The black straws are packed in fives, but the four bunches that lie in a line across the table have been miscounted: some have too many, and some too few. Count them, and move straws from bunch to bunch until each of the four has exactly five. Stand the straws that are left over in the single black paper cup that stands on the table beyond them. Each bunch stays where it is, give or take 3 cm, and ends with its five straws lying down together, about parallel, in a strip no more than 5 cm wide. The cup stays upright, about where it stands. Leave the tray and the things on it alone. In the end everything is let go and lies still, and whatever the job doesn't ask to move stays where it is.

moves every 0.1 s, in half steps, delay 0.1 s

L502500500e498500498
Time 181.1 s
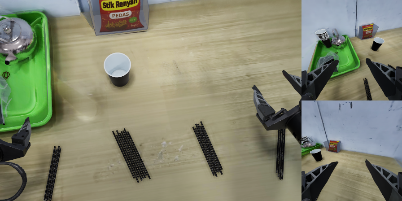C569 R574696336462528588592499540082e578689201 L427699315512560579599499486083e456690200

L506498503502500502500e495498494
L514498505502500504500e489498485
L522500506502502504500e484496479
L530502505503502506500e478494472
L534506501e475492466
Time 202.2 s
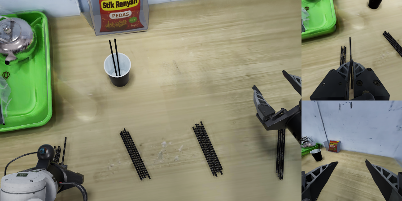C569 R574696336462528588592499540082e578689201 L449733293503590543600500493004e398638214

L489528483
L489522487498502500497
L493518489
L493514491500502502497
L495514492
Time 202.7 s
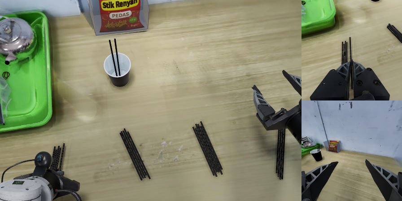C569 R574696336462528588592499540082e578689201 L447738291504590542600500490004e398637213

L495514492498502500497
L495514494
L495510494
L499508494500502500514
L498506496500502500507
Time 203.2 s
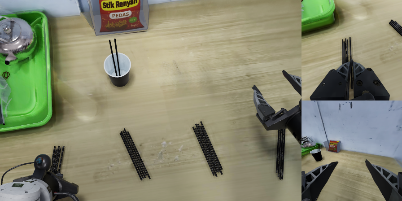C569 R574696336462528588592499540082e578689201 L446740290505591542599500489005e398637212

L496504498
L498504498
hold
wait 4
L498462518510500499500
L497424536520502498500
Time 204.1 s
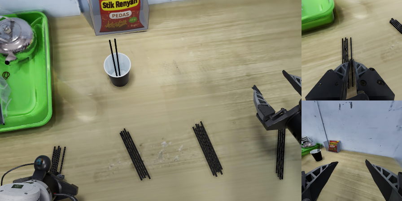C569 R574696336462528588592499540082e578689201 L446740290505590543599500488010e397637212

L490414567524502496500
L489426585524502496500
L486428593526502498540
L488428589526502498540
L492416572526500498540
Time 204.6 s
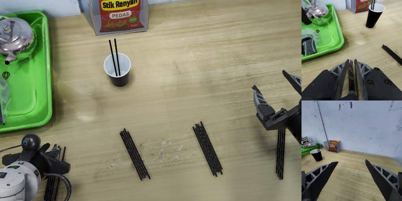C569 R574696336462528588592499540082e578689201 L444722307509580560599500486033e396633210

L493404556526500496540
L495436530516502497527
L495476512504500500512
L500496502
L500494504
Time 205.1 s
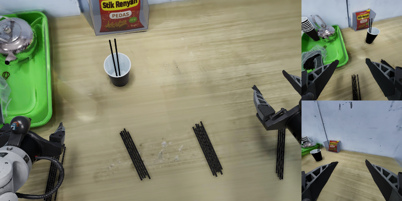C569 R574696336462528588592499540082e578689201 L443709315510571569599500485081e396630209

L500494504
L500494504
hold
hold
hold
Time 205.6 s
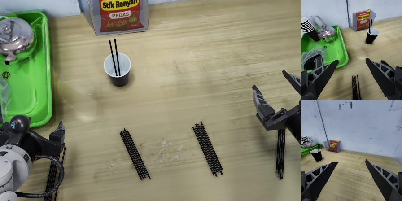C569 R574696336462528588592499540082e578689201 L443708316510571569599500485082e396630209

hold
R493512491487500509460
R483522483474500518460
R480522480470500522460
R480520480470498522467
R478522480472496520479
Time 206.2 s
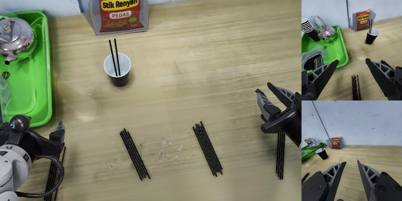C569 R571701332458539582591518538030e578689202 L443708316510571570599500485082e396630209

R480524480470496520492
R476532476468494517500
R474534474469492515500
R468542469465490509500
R465546465466488503500
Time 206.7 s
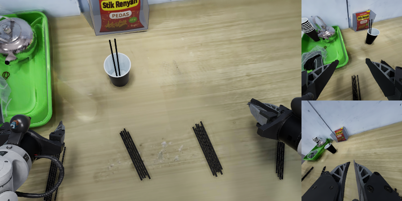C569 R564709325447553566584543534016e583688206 L443708316510571570599500485082e396630209

R461550463471488489500
R460572446466484475500e656420509
R466558453476486480500e605440515
R471546459484488475500e563458519
R471542465487492467500
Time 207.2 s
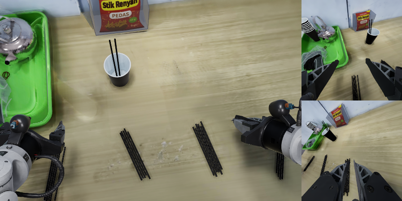C569 R557720318448571549586541532016e607677208 L443708316510571570599500485082e396630209

R467536469491492463500
R468532471495492463500
R470532473495492463500e518484550
R474530480495494467500e508492553
R483516491498496480500
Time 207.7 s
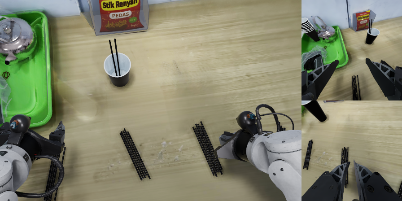C569 R551730310473587541593514533016e613672217 L443708316510571570599500485082e396630209

R486514495501498490500
R490520495501500492500e506492521
R493522493499500494500e512484525
R500518498499498492500
R498514498501500494500
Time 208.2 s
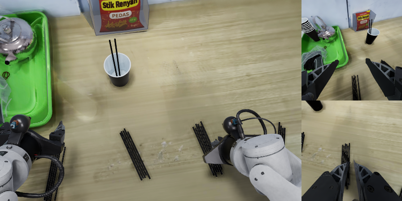C569 R548735309481590540594504534016e613671223 L443708316510571570599500485082e396630209

R496514498500500496500e508488519
R496516496498500496500e512482525
R502514498501500492500
R498508500
Re503494508
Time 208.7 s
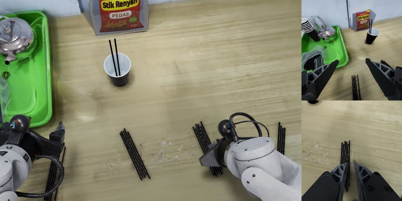C569 R548738308485591540594500534016e614670227 L443708316510571570599500485082e396630209

Re505492508
R504500500
hold
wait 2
R502506502
R502512504
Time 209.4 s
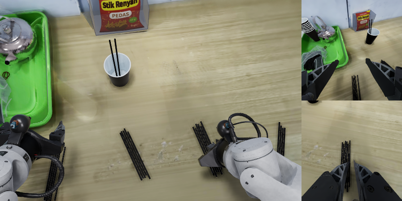C569 R548738308486590540594500534016e615669228 L443708316510571570599500485082e396630209

R501516506e508484521
R498508504e512480525
R502506502
R500508500
R500508498
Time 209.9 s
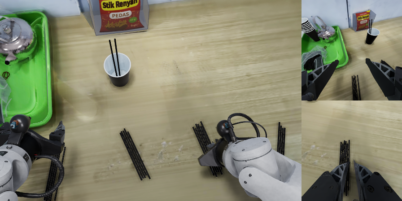C569 R548741309486590540594500534016e616667231 L443708316510571570599500485082e396630209

R500508496e509484515
R500506496e509484515
R502504496
R502504496
R500506496
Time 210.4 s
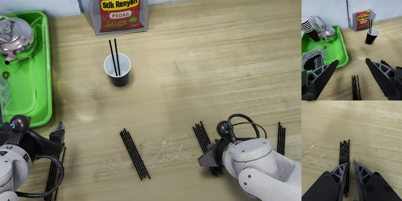C569 R548741309485590541594500534016e617665232 L443708316510571570599500485082e396630209

R500506496
R502504496
R502504496
R500504496
R506504499
R512504501
R518504502
R522504504
R516498505e511480513
R510492505e509482515
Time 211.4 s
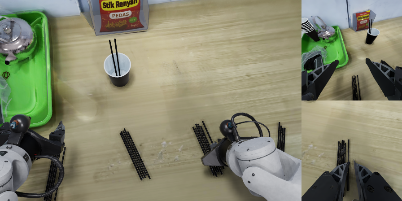C569 R550741309485590540594501534016e618664233 L443708316510571570599500485082e396630209

R500494502
R486496499
R486498497
R492498499
R496498502
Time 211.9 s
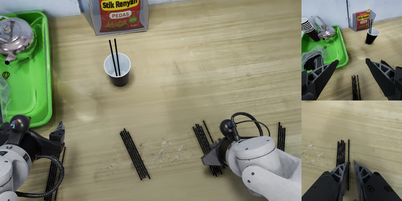C569 R550741309486591540594500534016e619662234 L443708316510571570599500485082e396630209

R496498502
R496498500
R496498500e501494506
hold
hold
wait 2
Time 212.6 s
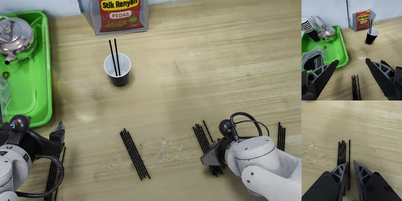C569 R549741309486590540594500534016e619662235 L443708316510571570599500485082e396630209

R498500500
R494502497
R494508497
R494514499
R498510500498500502484
R500504498498500502484e503492510
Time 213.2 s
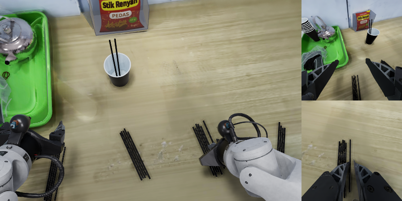C569 R549742309486590540594500534010e618662235 L443708316510571570599500485082e396630209

R502500500500500500495e505490510
hold
R500492500
R502482500
R516456501
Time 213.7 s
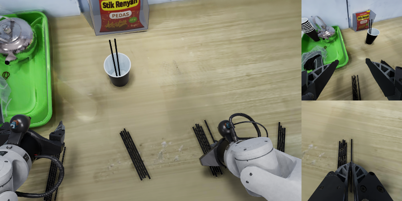C569 R549741309485591540594500534003e619660236 L443708316510571570599500485082e396630209

R532438505
R523456508
R506484504
hold
hold
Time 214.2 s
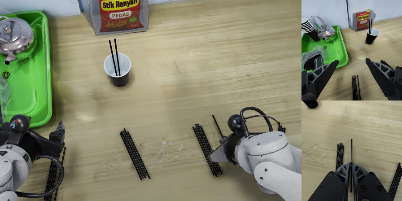C569 R553733310485590540594500534003e623655235 L443708316510571570599500485082e396630209

hold
R531500495498512500498
R561500491498526500498
R549500494500520498498
R545500490500520500498
R561500489500528500498
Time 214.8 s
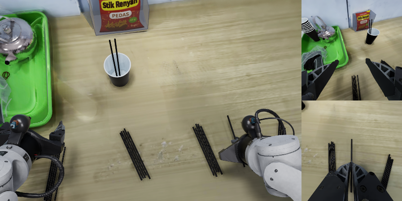C569 R560733309491591541597500523003e626652233 L443708316510571570599500485082e396630209

R551502494500520498498
R545500492500518500498
R561500489500528500498
R549500492500520498498
R543504492498516498498
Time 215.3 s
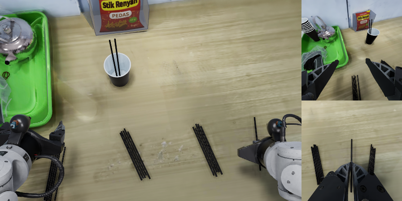C569 R575732307500591542600500499003e630644229 L443708316510571570599500485082e396630209

R549506492500522500498
R551506494500522498498
R535518493498512500498
R522524498500506500498
R520526498
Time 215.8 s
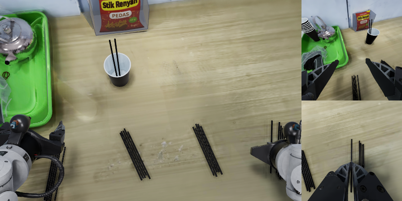C569 R584735305506591542599500485003e632641228 L443708316510571570599500485082e396630209

R512522495500504500498
R510518497
R508516497500504500498
R508516497
R508516497
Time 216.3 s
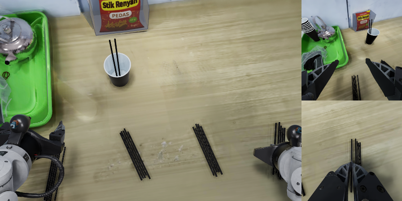C569 R587739305507590542598500482003e631642227 L443708316510571570599500485082e396630209

R508512497
R504508498498502500514e497512494
R502506498498502500508e497512494
hold
R504502500
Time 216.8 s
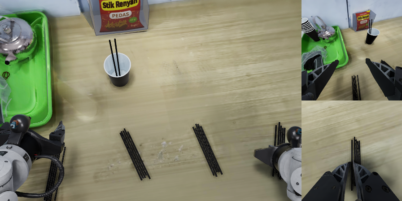C569 R588741304507591541598500481012e631643226 L443708316510571570599500485082e396630209

hold
hold
hold
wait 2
R499470512510488501500
R498438524518476502500
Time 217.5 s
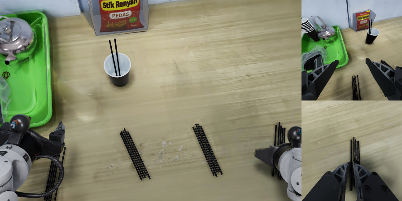C569 R588740305507590542598501483011e631642226 L443708316510571570599500485082e396630209

R499430540518472500500
R495440554518472500500
R495446564520472502540
R498448568520472502540
R501446564520472500540
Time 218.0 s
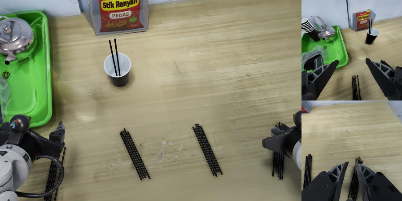C569 R586726316494583556600503506024e634631227 L443708316510571570599500485082e396630209

R501440560520474500538
R504432547520474500526
R505424537520472502511
R506454519512484499500
R507484509
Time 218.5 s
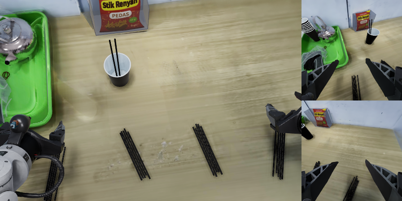C569 R585711328476572566595502532081e635621227 L443708316510571570599500485082e396630209

hold
hold
hold
hold
hold
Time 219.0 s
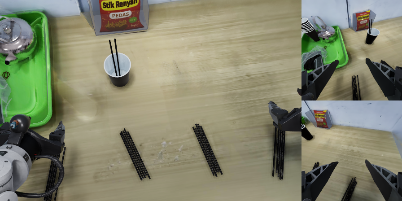C569 R586709329476571567594500534081e635620227 L443708316510571570599500485082e396630209

hold
hold
hold
hold
hold
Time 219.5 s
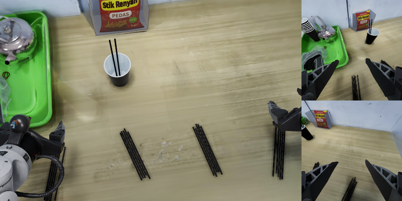C569 R586709330476571567594500534081e635620227 L443708316510571570599500485082e396630209

hold
hold
hold
hold
hold
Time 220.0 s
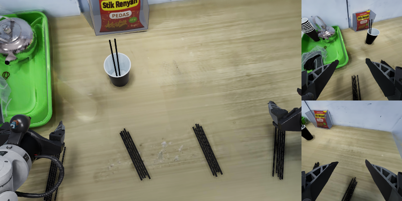C569 R586709330476571567594500534082e635620227 L443708316510571570599500485082e396630209

done
